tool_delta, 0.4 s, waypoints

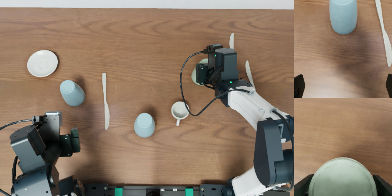R 227 816 411, -9 73 67, 99 0 13, 64. L -250 746 157, -4 75 66, 100 1 5, 90. Camera 899, 1 94 34, 100 -1 0

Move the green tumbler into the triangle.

R505500493500500500492 L506505496496504502501
